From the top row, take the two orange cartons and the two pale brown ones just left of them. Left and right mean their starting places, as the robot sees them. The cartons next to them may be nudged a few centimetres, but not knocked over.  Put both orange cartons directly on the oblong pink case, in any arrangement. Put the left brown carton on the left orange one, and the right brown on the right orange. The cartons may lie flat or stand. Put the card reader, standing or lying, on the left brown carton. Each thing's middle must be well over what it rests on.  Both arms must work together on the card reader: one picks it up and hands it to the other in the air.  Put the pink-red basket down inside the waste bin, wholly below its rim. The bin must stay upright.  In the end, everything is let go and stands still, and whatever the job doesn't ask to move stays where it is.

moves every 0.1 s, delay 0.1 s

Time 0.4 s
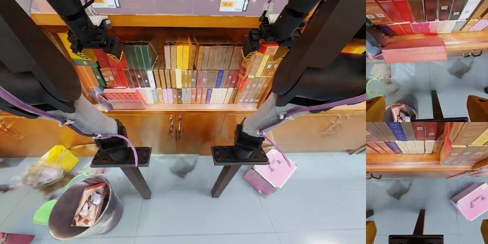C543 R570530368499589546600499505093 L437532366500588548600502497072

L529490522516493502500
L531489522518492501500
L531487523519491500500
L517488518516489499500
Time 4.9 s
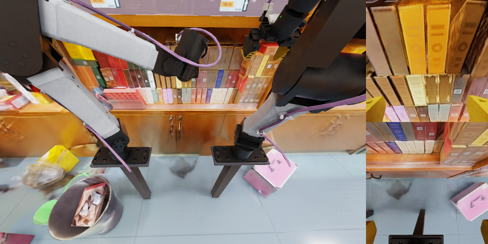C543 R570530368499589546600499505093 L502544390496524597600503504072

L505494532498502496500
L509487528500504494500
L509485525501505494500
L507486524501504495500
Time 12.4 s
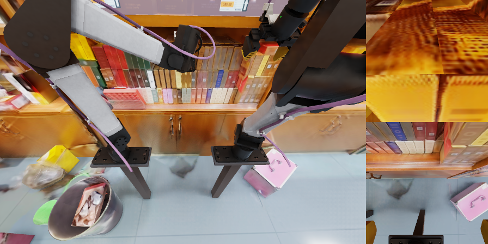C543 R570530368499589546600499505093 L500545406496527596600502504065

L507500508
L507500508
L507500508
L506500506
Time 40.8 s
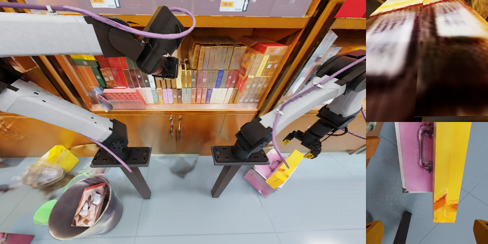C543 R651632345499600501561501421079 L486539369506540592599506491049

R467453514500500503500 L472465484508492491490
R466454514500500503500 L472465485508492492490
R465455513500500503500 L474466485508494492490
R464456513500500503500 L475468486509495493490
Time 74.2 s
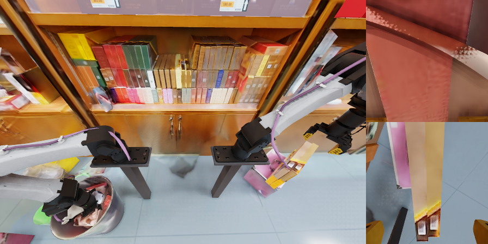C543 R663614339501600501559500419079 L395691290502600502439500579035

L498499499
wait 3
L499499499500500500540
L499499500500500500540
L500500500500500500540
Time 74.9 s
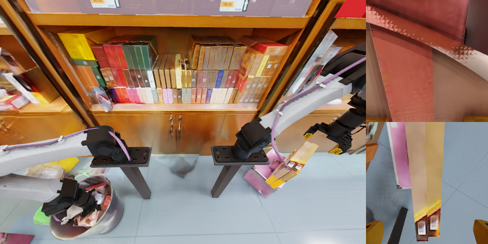C543 R663614339501600501559500419079 L393691289500600501439499579057

L507499503501500497513
L510499504502500496508
L509499504501500496500
L508500504501500496500
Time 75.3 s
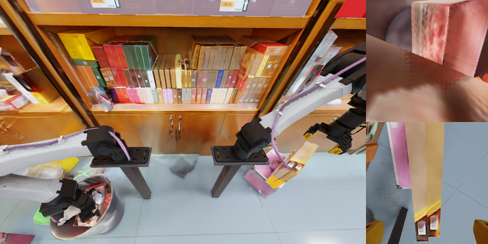C543 R663614339501600501559500419079 L391691288498600500439499579084

L508500503501500497500
L507500503501500497500
L505488502
L504477502
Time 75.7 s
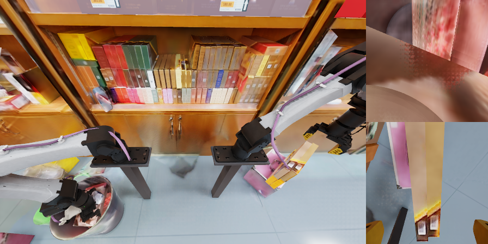C543 R663614339501600501559500419079 L392691288499600500439499579084

L502458501
L496445498
L492436497
L493432497
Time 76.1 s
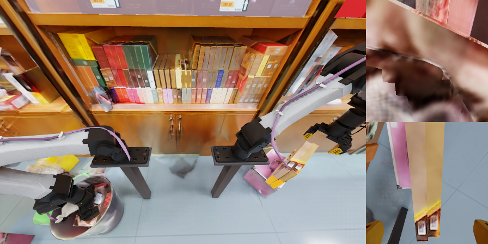C543 R663614339501600501559500419079 L394678289501600501439500579084

L497437504502504502500
L498442511505509502500
L498454519508515503500
L498461527511520504500
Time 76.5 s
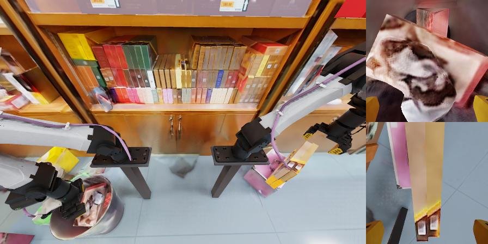C543 R663614339501600501559500419079 L391658288497600500442498582084

L497468531513523506500
L496471533514524507500
L493472533514525509500
L492472533514525510500
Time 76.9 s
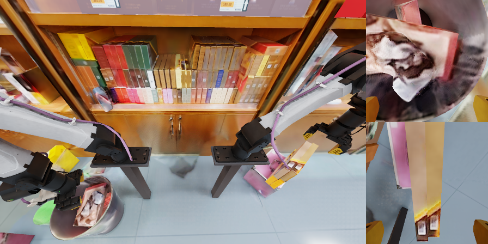C543 R663614339501600501559500419079 L390648296494599511460488591084

L492472534515525511500
L493472534515525511500
L494472535515525511500
L495471536515526511500
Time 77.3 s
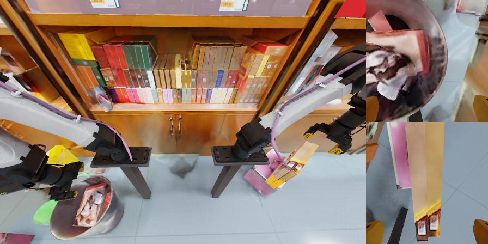C543 R663614339501600501559500419079 L387641304489597523484475595084

L496471537515526511500
L497471537515525512500
L498470536515525512500
L498470536516524513500
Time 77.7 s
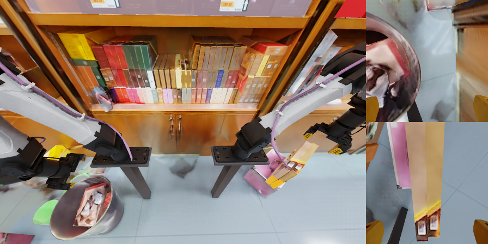C543 R663614339501600501559500419079 L386635311488593535506466594084

L498469537516524513500
L498469537516524513500
L497468537516525513500
L496466536516524514500
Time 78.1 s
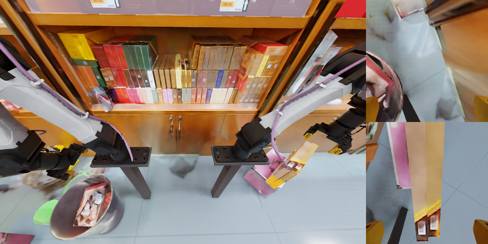C543 R663614339501600501559500419079 L386627321489586549534457583084

L493465535516524515500
L493463535516524516500
L493463535517523516500
L495462535517523516500
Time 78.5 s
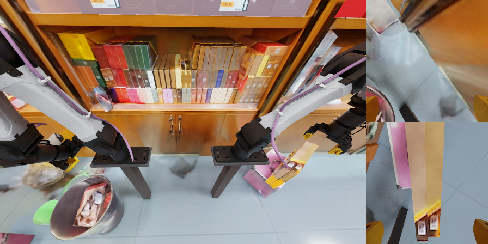C543 R663614339501600501559500419079 L386620330494580560557453568084

L496462535517523515500
L497461536517523515500
L497461536518523515500
L499461535518522515500
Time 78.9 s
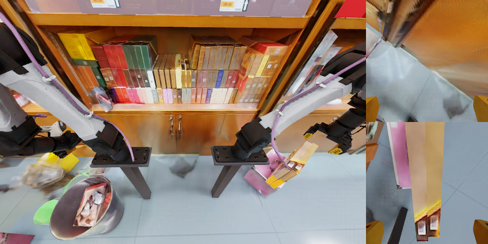C543 R663614339501600501559500419079 L385612340501572569576454547084

L500460535518522515500
L501459535518522515500
L501459535518521516500
L502459535519521515500
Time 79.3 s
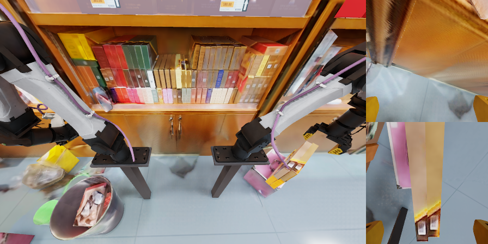C543 R663614339501600501559500419079 L386605349510564576589460523084

L503459535519521515500
L503458535519521515500
L505459534519521514500
L507460534519520514500
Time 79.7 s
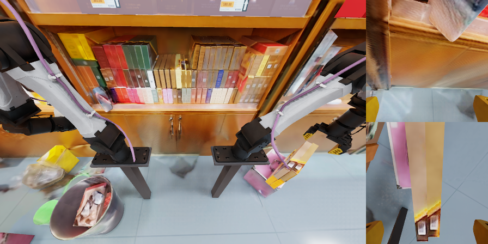C543 R663614339501600501559500419079 L387597359519557580596472497084

L508460534519520513500
L509461534519520512500
L507463530518518511500
L506467526517516510500
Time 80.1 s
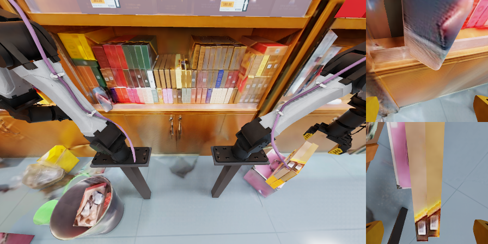C543 R663614339501600501559500419079 L389590367528552580596485476084

L506477519513510505500
L506484515510506501500
L505489513508502498500
L503490513507501498500
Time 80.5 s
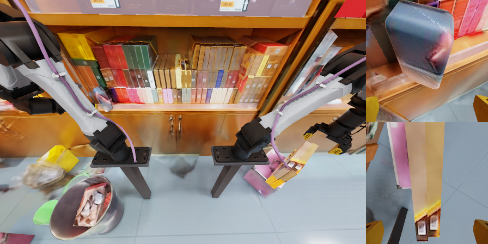C543 R663614339501600501559500419079 L391584373535548580592498461084

L502490512507500498500
L500490510507499498500
L498491508507498499500
L497491507507498499500
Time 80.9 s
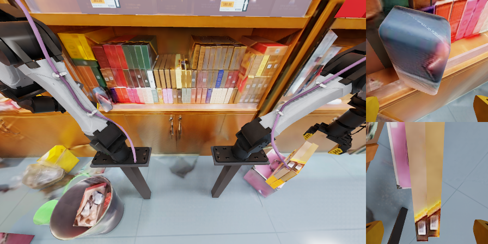C543 R663614339501600501559500419079 L392584375537548580591497459084

L498491506507499499500
L499491506507499499500
L499492505506499499500
L499494504504499499500
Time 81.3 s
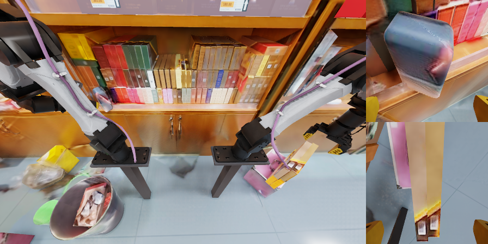C543 R663614339501600501559500419079 L391583376536545582592498460084

L500497502
hold
hold
hold
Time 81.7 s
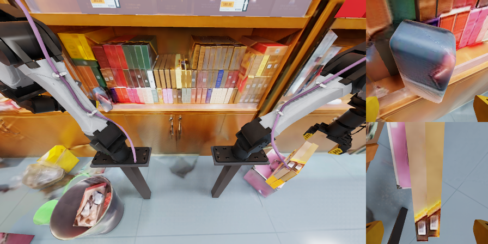C543 R663614339501600501559500419079 L391582377536542583592499461084

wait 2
L502500504
L504501508
L506501514
L505499518500498502500
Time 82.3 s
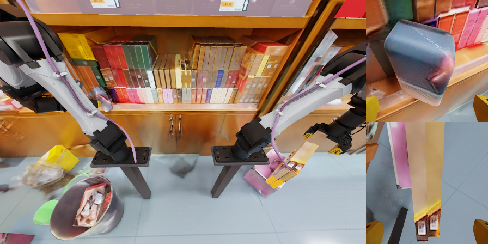C543 R663614339501600501559500419079 L393582378537542583592497460084

L501498514501498502500
L499497514501498502500
L496497513501498502500
L499498512
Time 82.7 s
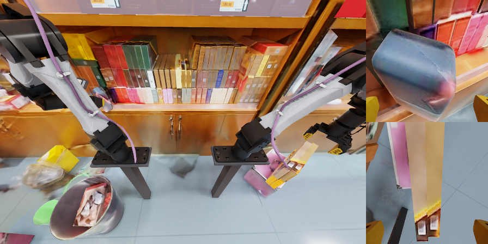C543 R663614339501600501559500419079 L395583383537542583592497461084

L499497511500498502500
L497496508501498503500
L497497507501498503500
L498498508500499503500
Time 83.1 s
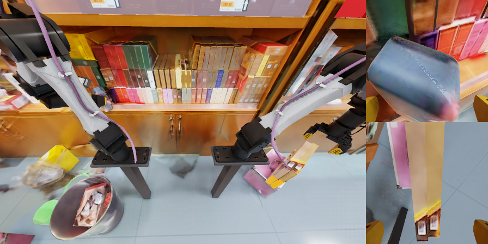C543 R663614339501600501559500419079 L396583386537542583592496461084

L499498509500499503500
L499498508500499503500
L497499505500499503500
L496499503500499504500
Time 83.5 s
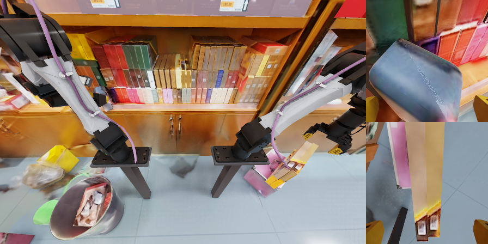C543 R663614339501600501559500419079 L397582388537541583592496461084

L496499502500499504500
L496499501499499504500
L496499501499500504500
L496499501499500504500
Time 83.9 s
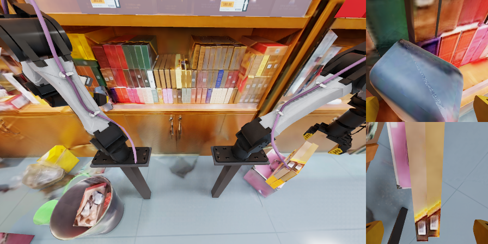C543 R663614339501600501559500419079 L397582388537541583592496462084

L496499501500500504500
L496499501500500504500
L496499501
L497499500
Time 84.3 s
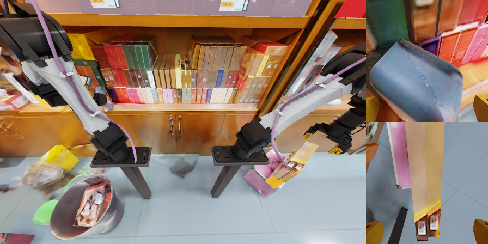C543 R663614339501600501559500419079 L397582388536542583592496462084

L497499501
L497499501
L497498501
L498498501
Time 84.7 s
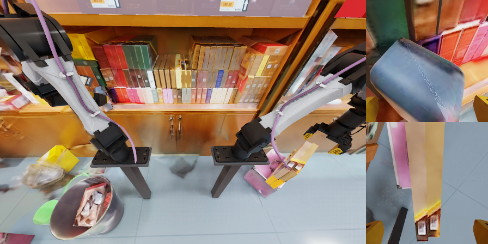C543 R663614339501600501559500419079 L397583388536543583592497462084

L497498502501496501500
L497498502500493500500
L499499502500490499500
L502504501499488497500
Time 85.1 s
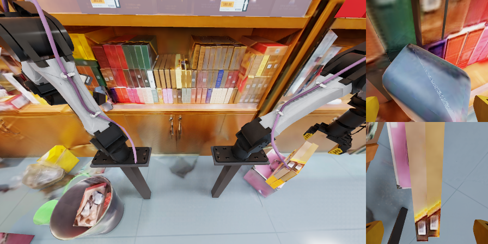C543 R663614339501600501559500419079 L395581389531543585593502465084

L502507504498490496500
L501506507498493496500
L500505508499496496500
L502506503499497496500
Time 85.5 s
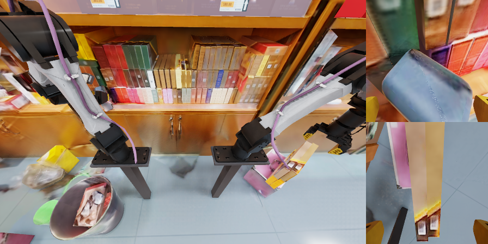C543 R663614339501600501559500419079 L396581390526543587596502471084

L502507500498497496500
L503509498498498496500
L504509498498498496500
L505509497498499496500
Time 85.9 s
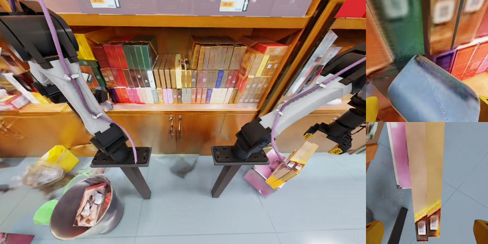C543 R663614339501600501559500419079 L395580392524542587596502472084

L505509497498499496500
L504508498498499497500
L502506499
L501504499
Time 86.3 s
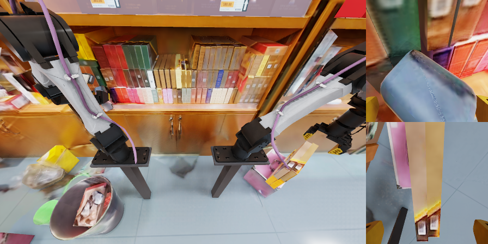C543 R663614339501600501559500419079 L396581391525543587596499473084

L500502500
L500502500
hold
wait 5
R500500499500500500511 L500501500500500499460
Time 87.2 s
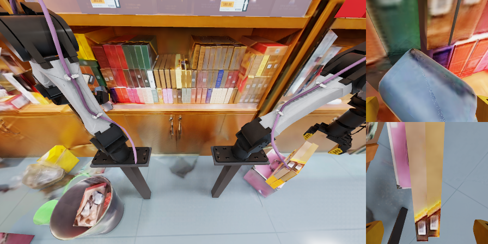C543 R663614339501600501559500419079 L396582391524543587596499474084

R500500500500500500511 L500501500500500499460
R500500500500500500506 L500501500499500500460
L500501500499500500460
L500501500500500500460
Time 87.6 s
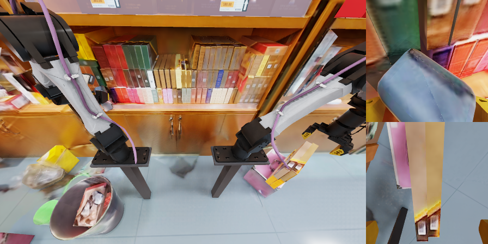C543 R663614339501600501559500419090 L396582391524543587596499473072

hold
R494491501500501501500
R489482503499501503500
R475478506499503506500 L502494497
R465474509498505507500 L503486494
R463471512498505506500 L504481493
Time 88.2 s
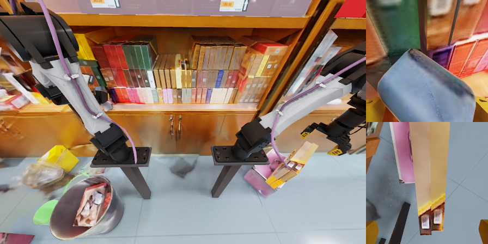C543 R660614339496600500558502419090 L396582391524543587596499473072

R457472513497505507500 L512473493500501499490
R455475511497506508500 L520466495501503500490
R451478510497507509500 L525459497503504500490
R461481506497506507500 L522461500505505501490
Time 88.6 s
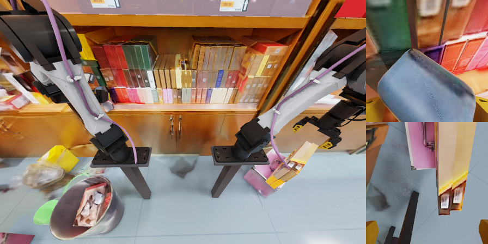C543 R647608344488599497555504417090 L400579389525546585596495474072

R461480507498506507500 L529465501505507500490
R459480508498507508500 L536470502504508499490
R451479510497507509500 L545470502504510499490
R460481508498506508500 L536472501505508499490
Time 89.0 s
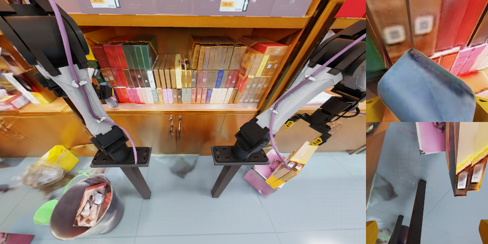C543 R636605346480598494551505414090 L408574390530547583595496468072

R459481508498506508500 L536476500505507498490
R456482507498507509500 L537480500504507498490
R448481508497507510500 L546480501504509498490
R457482507498506508500 L534478502506507499490
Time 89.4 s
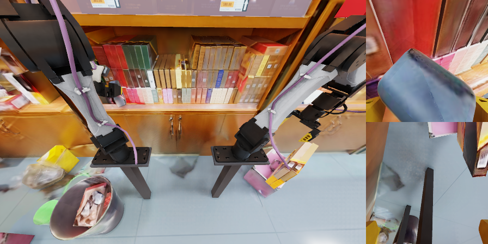C543 R626602348473596492547506412090 L420573391538547579591492460072

R458482507498506508500 L532478502506507499490
R456482506497507509500 L534480503506507499490
R448481506497507511500 L542480504507509499490
R456482505497506509500 L531478504508507500490
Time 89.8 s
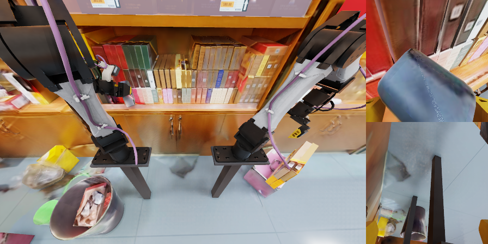C543 R615600351466594491544507410090 L433573391546548574587488453072

R456482504497507509500 L528477506509506500490
R454482504497507510500 L530476507510507500490
R446481505496507512500 L540476507510509499490
R456482503497506510500 L530476506511507499490
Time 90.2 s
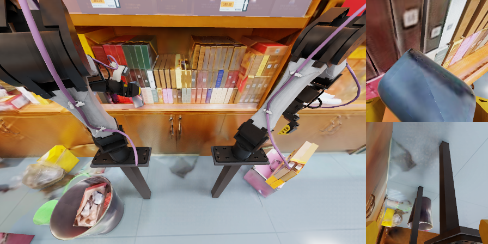C543 R603597353459591490541508409090 L445573391554548569583485446072

R456481503496507510500 L529474507511506499490
R453481502496508511500 L531473508512505499490
R445480503495508512500 L540472509513507498490
R454481501496507511500 L529472508513506498490
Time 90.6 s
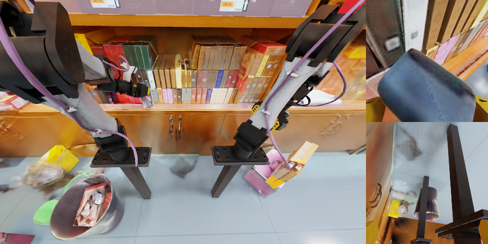C543 R594595355453588489537508408090 L454574391559548565579482441072

R455481501496508511500 L527471509513504497490
R453480501495508512500 L530469509514504496490
R446479501494508513500 L539469507514505495490
R455480500495507511500 L530468506514504495490
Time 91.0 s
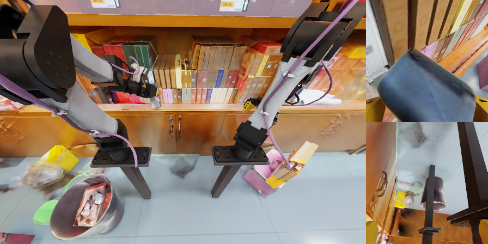C543 R580591358445583488533508406090 L468574390566546559573479435072

R456480499494508512500 L527465506516502494490
R454479499494509513500 L530463506517502493490
R446477499493508514500 L539462503518504492490
R456479498494507512500 L530462505517503493490
